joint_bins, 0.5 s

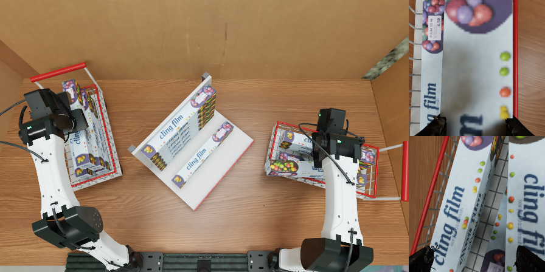R joints -11 101 95 -69 23 77, 356 -395 211, 16 -44 -88, -98 -1 -18, 59. L joints 23 118 118 -62 2 3, 466 434 219, 45 16 -88, 32 -95 0, 37. Camera 151 2 988, 32 0 -95, -1 -100 0

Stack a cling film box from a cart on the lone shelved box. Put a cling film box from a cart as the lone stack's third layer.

123 180 197 89 143 162 156 128 128 128 128 128 128 0
